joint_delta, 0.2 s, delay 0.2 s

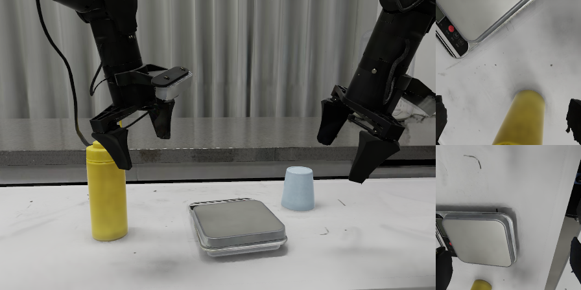R joints 24 60 -48 8 64 107, 187 -178 174, 22 26 -94, -97 -7 -25, 98. L joints -32 82 -66 -2 62 86, 259 118 172, 22 -16 -96, -84 47 -27, 98. Camera -285 19 291, 98 -4 -21, -4 -100 0

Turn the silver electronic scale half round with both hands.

R500504500500498500501 L500502500501500500501
